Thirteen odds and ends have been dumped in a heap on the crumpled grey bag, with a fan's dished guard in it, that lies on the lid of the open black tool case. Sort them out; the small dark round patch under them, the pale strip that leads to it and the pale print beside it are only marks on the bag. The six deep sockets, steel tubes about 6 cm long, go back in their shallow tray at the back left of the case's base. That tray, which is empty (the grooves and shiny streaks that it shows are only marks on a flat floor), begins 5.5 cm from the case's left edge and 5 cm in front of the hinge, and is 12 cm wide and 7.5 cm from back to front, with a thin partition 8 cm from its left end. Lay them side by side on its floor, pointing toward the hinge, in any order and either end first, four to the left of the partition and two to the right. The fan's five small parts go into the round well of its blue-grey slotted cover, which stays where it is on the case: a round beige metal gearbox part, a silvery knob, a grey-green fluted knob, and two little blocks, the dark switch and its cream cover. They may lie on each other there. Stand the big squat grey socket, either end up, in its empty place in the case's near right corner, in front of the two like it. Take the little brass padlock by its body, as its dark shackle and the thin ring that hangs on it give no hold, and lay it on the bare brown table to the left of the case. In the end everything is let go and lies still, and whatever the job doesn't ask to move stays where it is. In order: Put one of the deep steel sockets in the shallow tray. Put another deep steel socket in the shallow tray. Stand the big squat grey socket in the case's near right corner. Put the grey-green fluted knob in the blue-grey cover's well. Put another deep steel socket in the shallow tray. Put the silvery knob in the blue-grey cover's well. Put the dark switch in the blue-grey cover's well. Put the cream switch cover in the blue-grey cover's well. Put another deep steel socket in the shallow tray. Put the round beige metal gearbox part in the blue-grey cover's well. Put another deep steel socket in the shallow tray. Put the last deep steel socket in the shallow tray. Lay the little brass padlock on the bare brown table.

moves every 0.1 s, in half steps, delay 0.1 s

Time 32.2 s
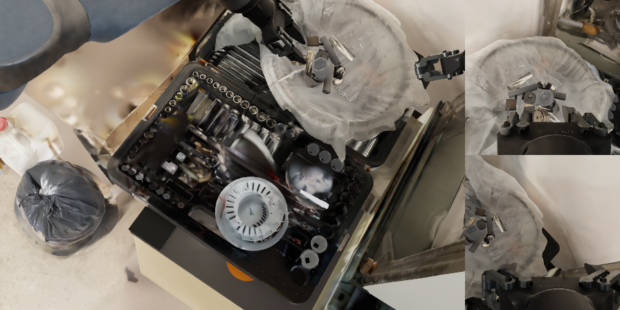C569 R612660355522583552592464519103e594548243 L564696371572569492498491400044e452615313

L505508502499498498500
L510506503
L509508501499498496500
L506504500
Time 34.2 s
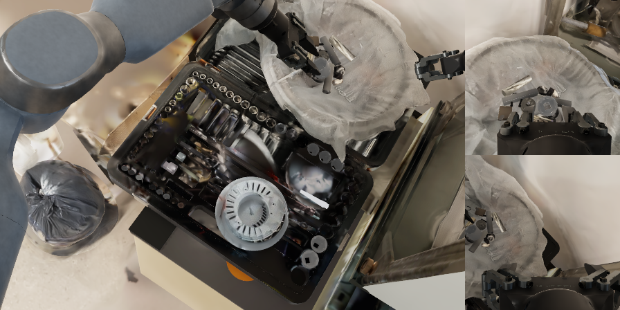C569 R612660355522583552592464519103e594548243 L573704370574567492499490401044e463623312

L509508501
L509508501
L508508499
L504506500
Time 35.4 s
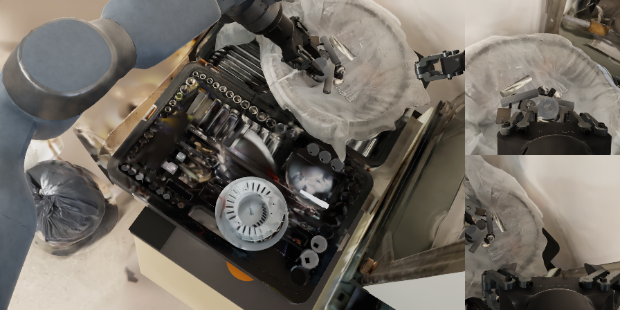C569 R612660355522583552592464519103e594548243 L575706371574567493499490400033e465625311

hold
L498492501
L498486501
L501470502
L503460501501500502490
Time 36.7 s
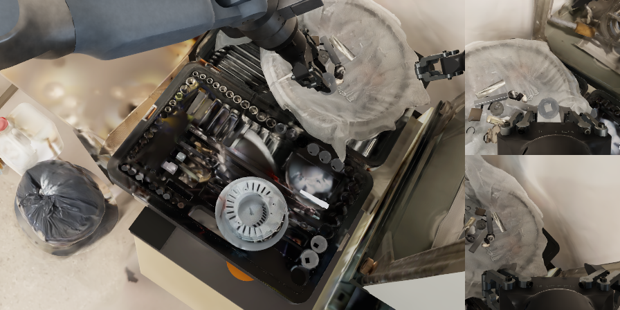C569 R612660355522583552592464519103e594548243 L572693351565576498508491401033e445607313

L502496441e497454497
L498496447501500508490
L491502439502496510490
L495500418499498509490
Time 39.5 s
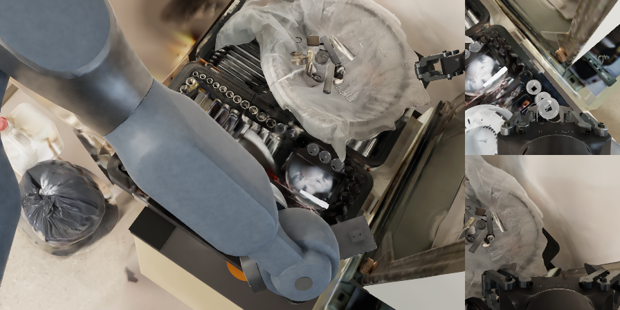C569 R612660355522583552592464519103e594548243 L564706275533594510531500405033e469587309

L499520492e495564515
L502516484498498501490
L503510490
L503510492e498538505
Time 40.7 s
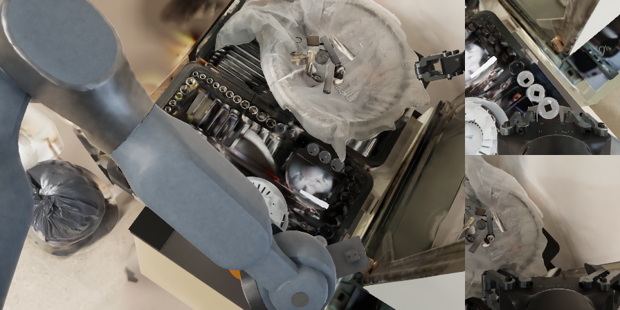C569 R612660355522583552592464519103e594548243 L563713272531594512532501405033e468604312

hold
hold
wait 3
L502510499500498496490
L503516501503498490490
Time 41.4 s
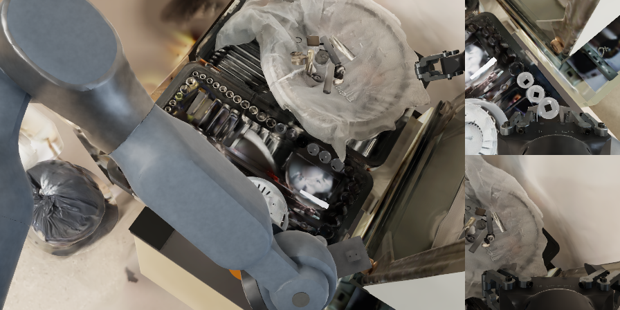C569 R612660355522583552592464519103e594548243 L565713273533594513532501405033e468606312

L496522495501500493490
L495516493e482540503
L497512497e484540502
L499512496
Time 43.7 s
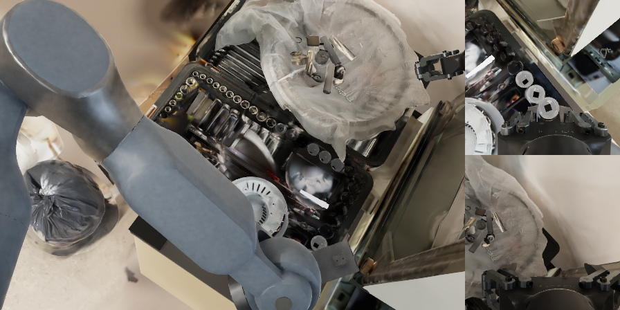C569 R612660355522583552592464519103e594548243 L564717272534593512532501405033e466613312

L507498506
L503508501
L499508498
L501508497
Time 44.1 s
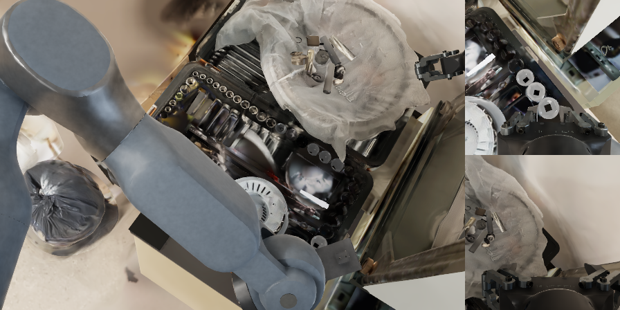C569 R612660355522583552592464519103e594548243 L564718272533594512532501405033e466612312

L502506499
L502504499
hold
hold
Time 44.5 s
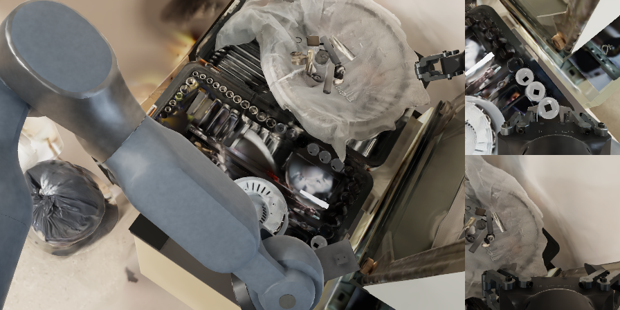C569 R612660355522583552592464519103e594548243 L564719272533594512532501405033e466613312

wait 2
L500500500500500500514
L500500500500500500508
L500498500500500500505
L500496500
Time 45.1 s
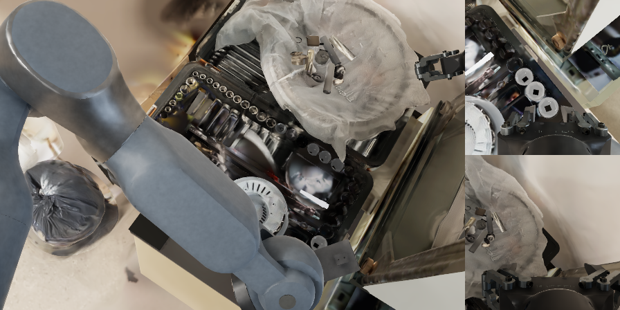C569 R612660355522583552592464519103e594548243 L564719272533594512532501405041e466613312

L497490499
L497484499
L496470500
L494460500
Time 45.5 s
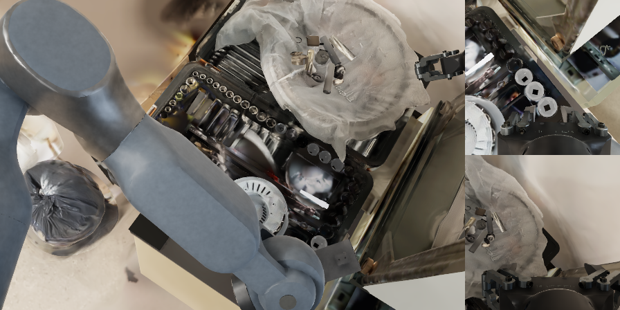C569 R612660355522583552592464519103e594548243 L563716271533594512533500405041e465611312

L493452503501502497500
L491450504e474478504
L493460531500504496500
L499470556501506493500
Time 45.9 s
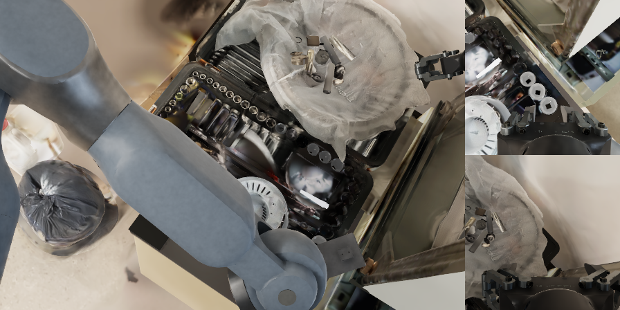C569 R612660355522583552592464519103e594548243 L562708273535593511531500405041e461607313

L497480562
L500486560500502496500e470460499
L502490570501504493500e469452497
L496494586504502494500
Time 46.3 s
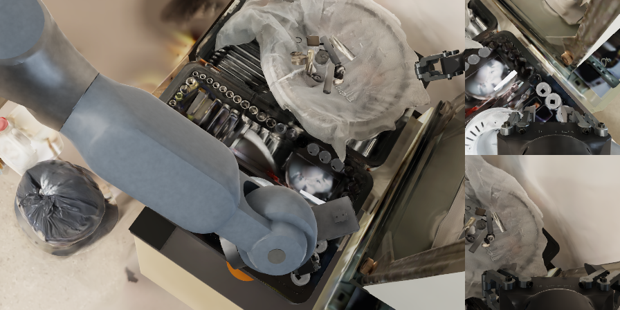C569 R612660355522583552592464519103e594548243 L562704286540591510527499404041e452601313

L496498553
L497498551501500497500e491462495
L501496562500504496500e493450492
L498492587503502497500
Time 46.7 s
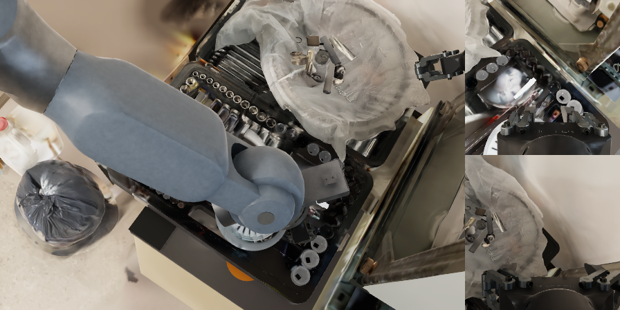C569 R612660355522583552592464519103e594548243 L563703297544590509524498403041e448595312

L497496557
L498496555503500497500e497466493
L499496563501504493500e499460492
L497492585504504494500
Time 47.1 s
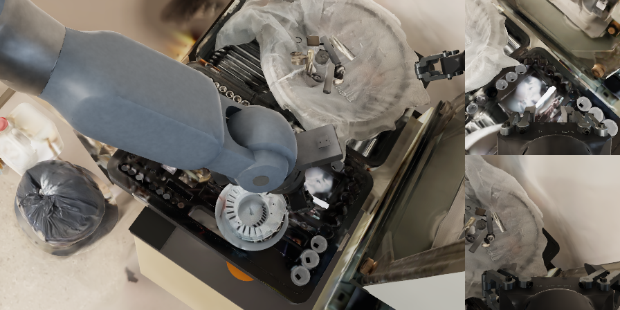C569 R612660355522583552592464519103e594548243 L563702309547588509522498402041e446590311

L497496557
L496496555501500497495
L497496564500502494495e504478494
L497496583501500493500e509476494
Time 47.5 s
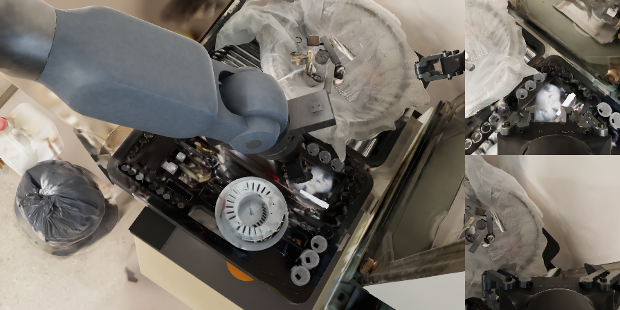C569 R612660355522583552592464519103e594548243 L563701319550586508519498402038e445588311

L498496559
L499494556503502497500
L499494563502504495500
L498496581502502495500
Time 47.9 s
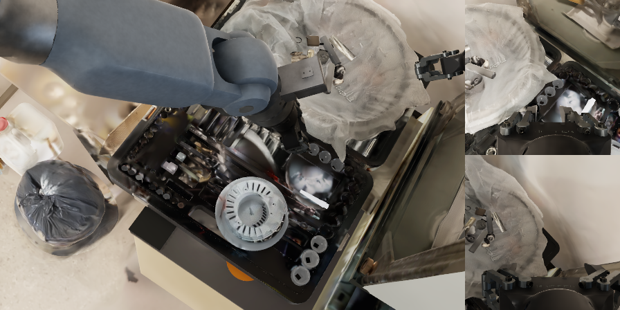C569 R612660355522583552592464519103e594548243 L563700333554584508516499401036e446586310

L498500555
L499498556500500496500
L501498562500502494500
L494498582502500495500e512514504
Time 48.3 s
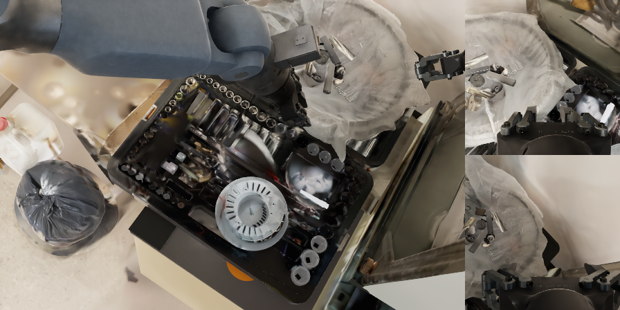C569 R612660355522583552592464519103e594548243 L564699344557582506514498401036e447588311

L498498555
L499498556503500497500
L501498562501504493500
L496498581501502493500
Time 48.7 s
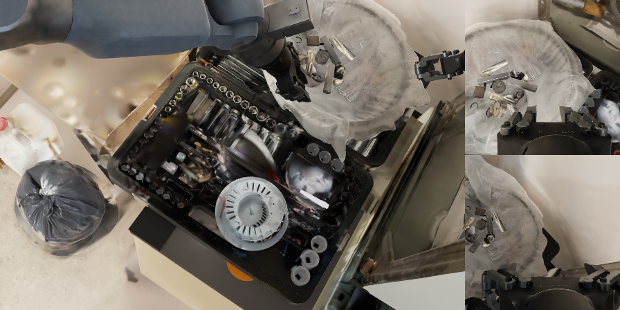C569 R612660355522583552592464519103e594548243 L564698355560579505511498401036e450591311

L495498558
L499500556503500497500
L504502559502502495500
L498504565503500497500e517546506
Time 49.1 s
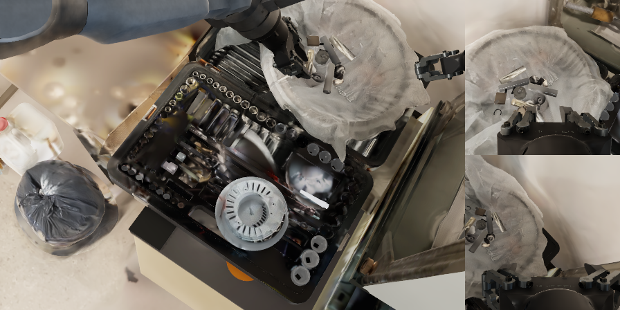C569 R612660355522583552592464519103e594548243 L565697365563578505509499400036e453595312

L497502553e512540504
L510504535500498496500
L514510525
L512514519499500498500
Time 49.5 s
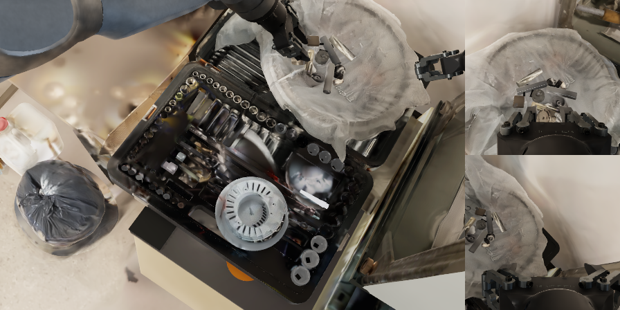C569 R612660355522583552592464519103e594548243 L566699374564576505508500400036e457603313

L509510518
L505508517501500497500
L505508513
L504508511
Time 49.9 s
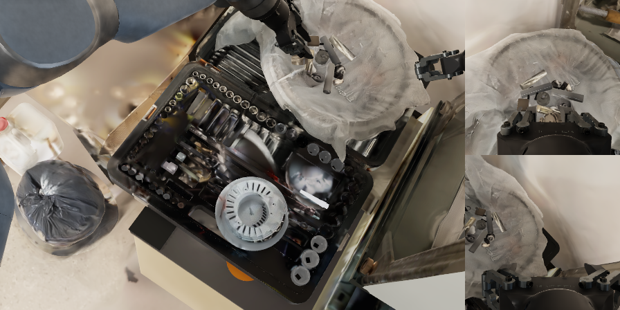C569 R612660355522583552592464519103e594548243 L568701377566575505508500400036e461607313

L506506510e506526500
L504506511499500498500e504528500
L505504507
L500502506
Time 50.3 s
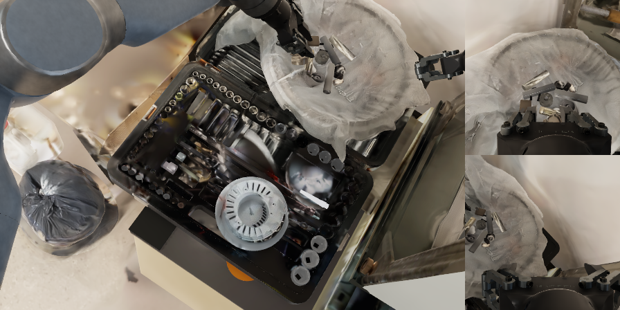C569 R612660355522583552592464519103e594548243 L569702378566575504507500400036e462610313

hold
hold
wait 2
L515516500501500508500
L528526500501500514500
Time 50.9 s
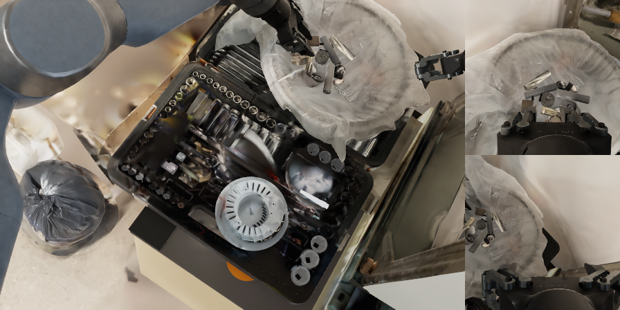C569 R612660355522583552592464519103e594548243 L570703379564576505508500400036e465612312

L525522497500502511500
L508518510
L503520514
L509520505
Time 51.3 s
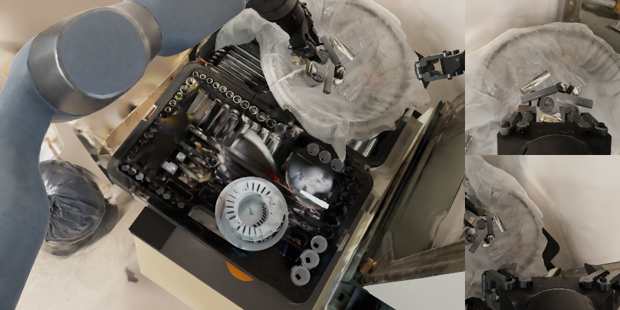C569 R612660355522583552592464519103e594548243 L574707379561579504506500400036e473615310

L508516503
L504512505
L504512505
L503512503
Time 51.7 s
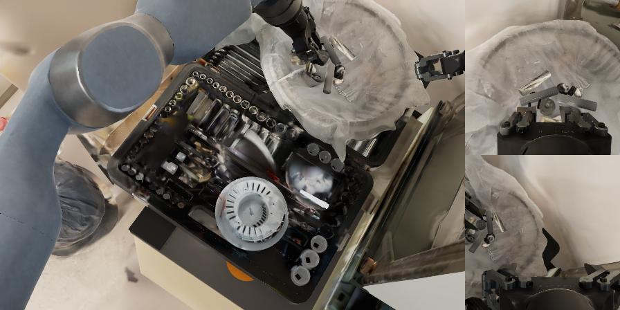C569 R612660355522583552592464519103e594548243 L576710379561579504506501400036e477619309

L507510501
L507508501
L506504500497498499478
L504502499497498499478
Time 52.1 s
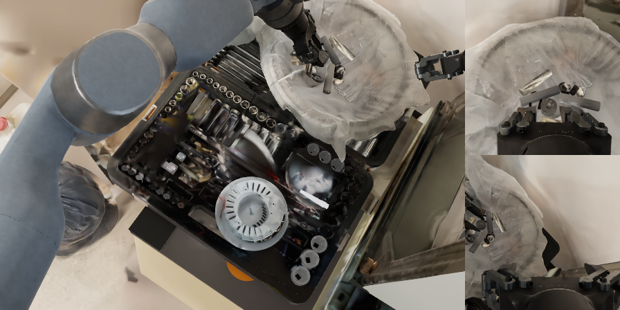C569 R612660355522583552592464519103e594548243 L577712379561579505507501400030e478623308

L502502499498500501486
L500502500498500501490
L500502500497500499490
L500502500499500498490
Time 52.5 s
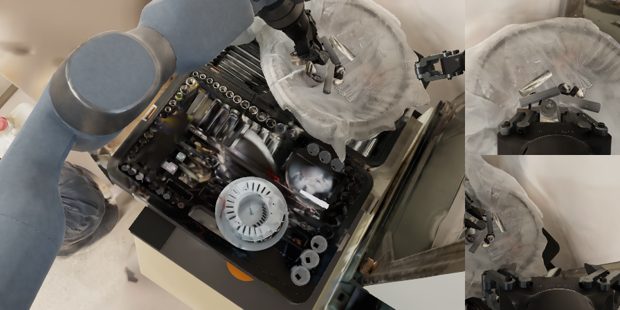C569 R612660355522583552592464519103e594548243 L577712379561579505507501400026e478625308

hold
hold
hold
L498494501
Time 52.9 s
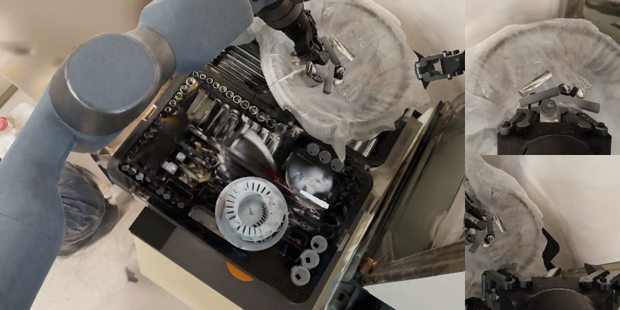C569 R612660355522583552592464519103e594548243 L577712379561579505507501400026e477625308

L498486501
L501472502
L503458503
L496440484500502500490
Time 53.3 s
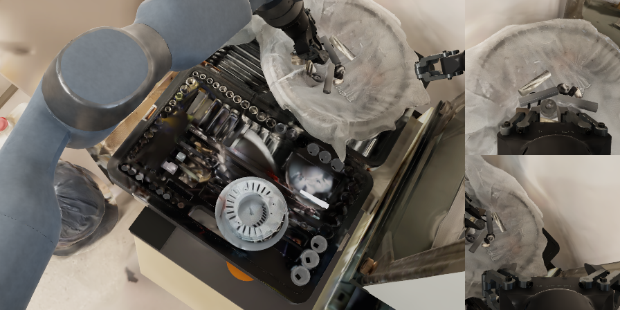C569 R612660355522583552592464519103e594548243 L577709379561579504507500400026e474623309

L490432463500504500490
L489450440501508497490
L490474422501512497490
L488490423500510500490
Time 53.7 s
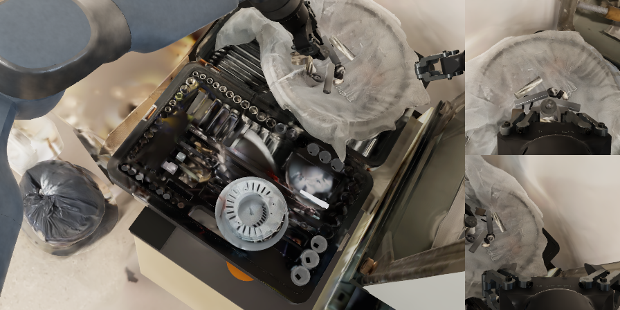C569 R612660355522583552592464519103e594548243 L572700372561579504506501400026e460615313

L489486429499508498490
L486488426501510497490
L479494426501508497490e445470498
L493492449499506498490e474470500
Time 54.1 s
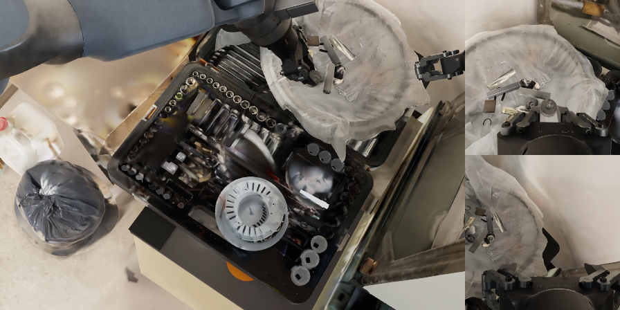C569 R612660355522583552592464519103e594548243 L568700358561579501501500400026e447613313

L488494453502508499490
L482492445502506499490
L476496430500508500490
L491494450501508497490
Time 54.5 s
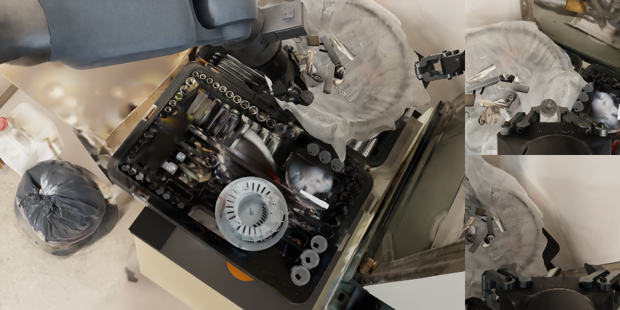C569 R612660355522583552592464519103e594548243 L564700347561579499498500400026e439608313

L488494453502506499490e479472496
L480494444502506499490e472466494
L477494432502508499490
L487496456
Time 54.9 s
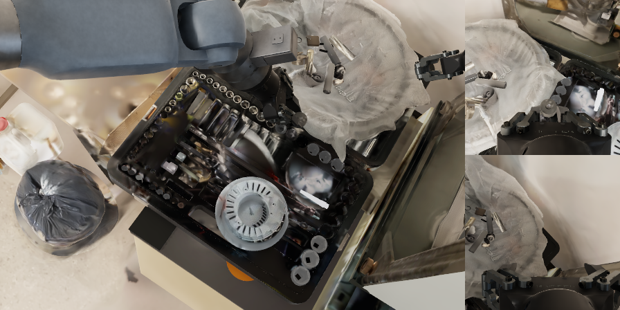C569 R612660355522583552592464519103e594548243 L560700336562579497494500400026e433605311

L488496453501506497490
L480494445501506497490
L476496430501508497490e472474490
L488494455502506499490e490470496
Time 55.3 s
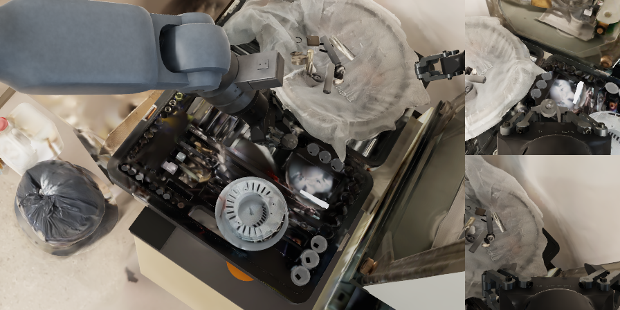C569 R612660355522583552592464519103e594548243 L555700325562578494491500400026e426604310

L487494456502506499490
L483494447502506499490
L476496430499508498490
L487494456
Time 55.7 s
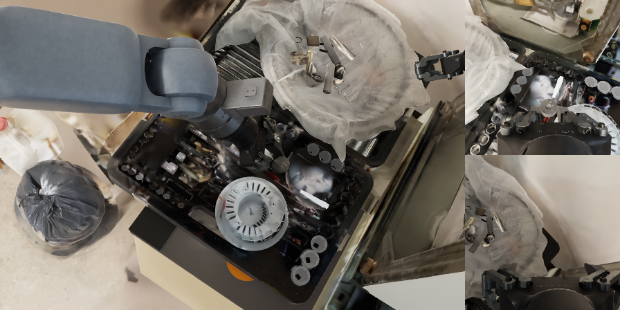C569 R612660355522583552592464519103e594548243 L551700314562578492487500401026e422601308

L486500458502504499490e487484494
L485502452504504499490e486484493
L483504447501506497490
L490500463
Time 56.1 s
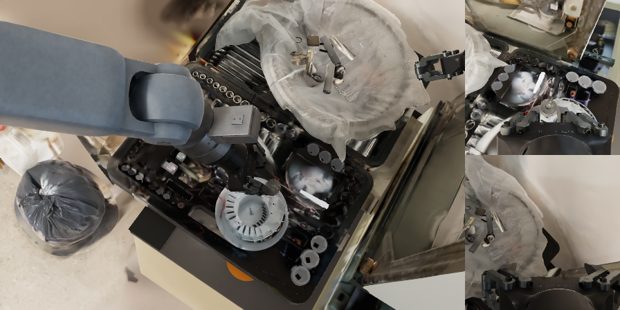C569 R612660355522583552592464519103e594548243 L547701305562578491485500401026e419599307

L494510479502504499490
L498518484
L497520488
L500514489
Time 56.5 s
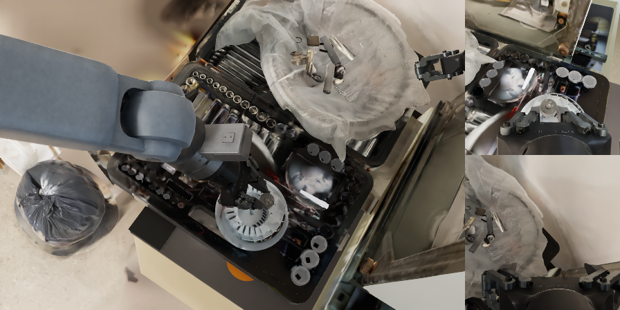C569 R612660355522583552592464519103e594548243 L545704300562578490483501401026e417600306

L501510493
L501508493501502497490
L500506496
L499506496e505496502
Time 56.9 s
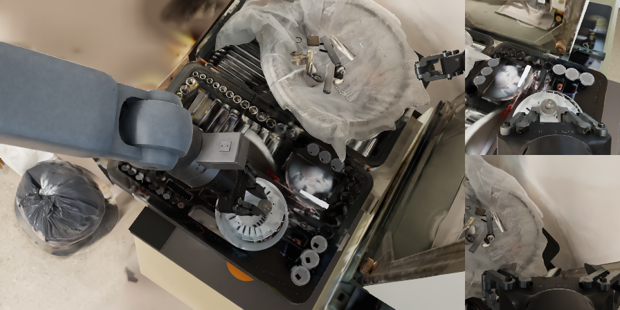C569 R612660355522583552592464519103e594548243 L545707298563577489482501402026e417602306

L501506497e507496501
L503504497502504499490
hold
hold
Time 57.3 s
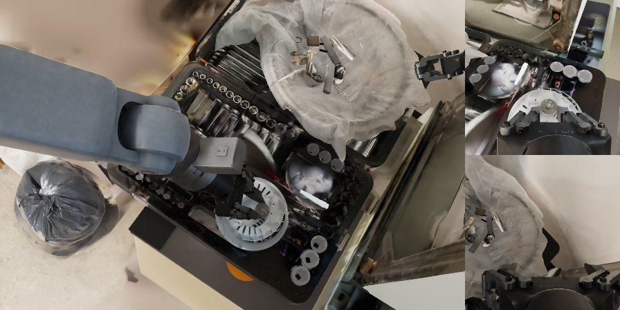C569 R612660355522583552592464519103e594548243 L544709297563577489481501402026e418602306

L503496503
L503496503
L503496503
L503496501
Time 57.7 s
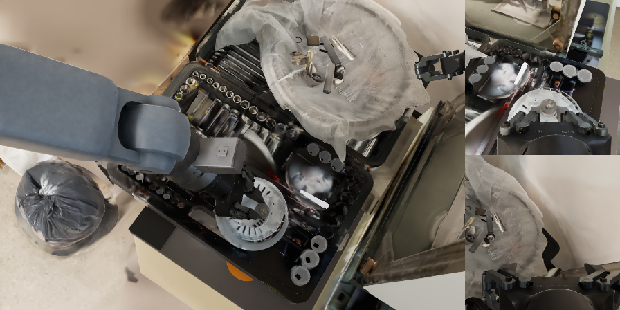C569 R612660355522583552592464519103e594548243 L545709297563577489481501402026e418602307

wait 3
L501510502
L500524500
L497532499
L496530500
L499520503
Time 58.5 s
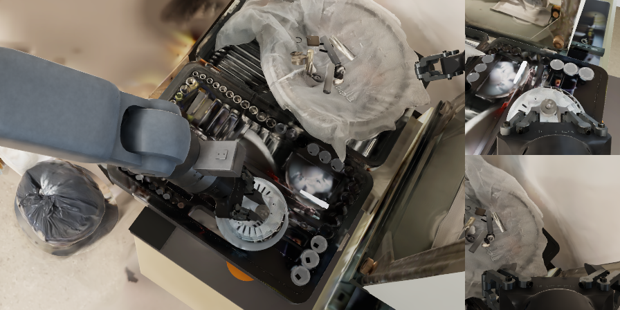C569 R612660355522583552592464519103e594548243 L545712297563577489480501402026e419603307

L498518501
L498514501
L496512500
L496508501500498500514
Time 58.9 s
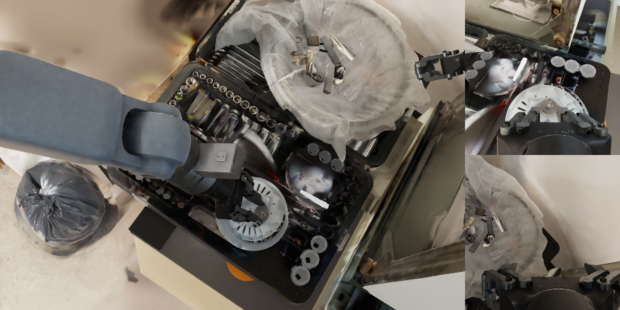C569 R612660355522583552592464519103e594548243 L545714297563577489480501402026e420605308

L496506500498498501506
L496504500
L496502500
L494496500
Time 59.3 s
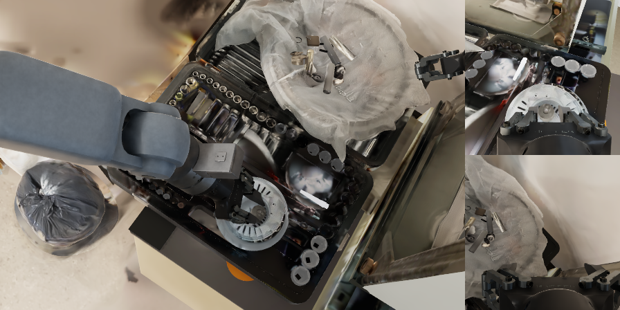C569 R612660355522583552592464519103e594548243 L545715297563577489481501402032e420605307

L492490501
L489476500
L486464501
L486454503499496503500
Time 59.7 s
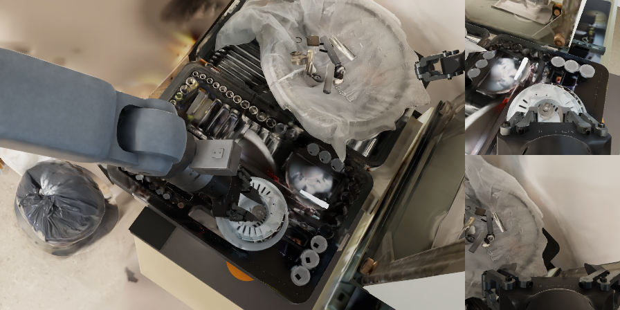C569 R612660355522583552592464519103e594548243 L543712298563577489481501402031e418603306

L488450507497492503500
L501456525493482505500
L513466542488472509500
L525478557488468509500
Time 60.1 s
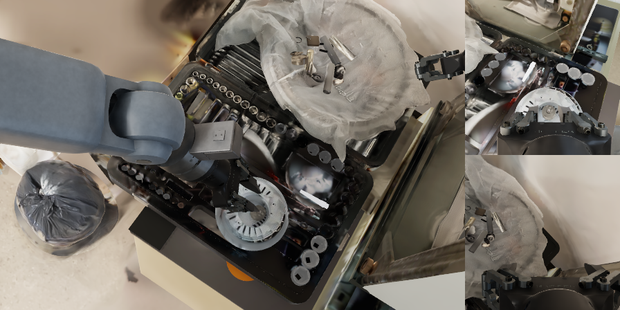C569 R612660355522583552592464519103e594548243 L542702302560579492495494400031e416598305

L532486563488466509500
L532492563488466509500e552472516
L531492561488466509500e558462516
L527490567491464510495
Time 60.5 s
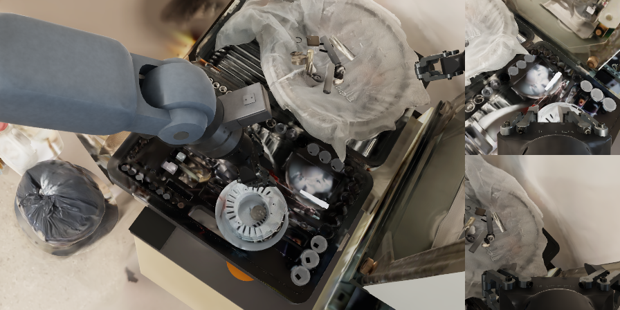C569 R612660355522583552592464519103e594548243 L550699314556583499521485403031e424595308

L525492563490464508495
L527492558490464506495e552474507
L527494556490464506500e559466507
L525490563492464507500
